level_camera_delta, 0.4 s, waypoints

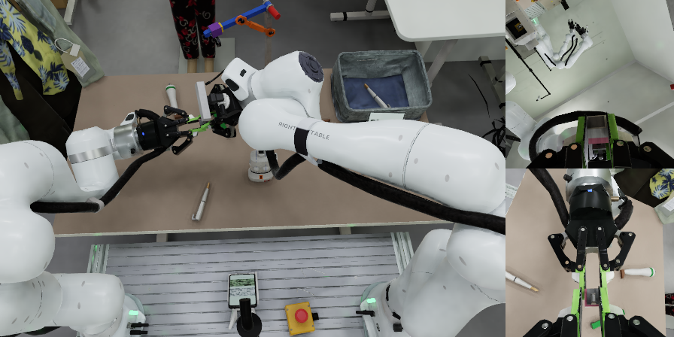R -127 811 547, -69 71 12, -22 -37 90, 21. L -146 852 564, 98 -8 20, -21 -38 90, 23. Camera 1093, -1 89 45, 100 1 0

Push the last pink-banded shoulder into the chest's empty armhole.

R499498501500500500479 L500500500500500500477
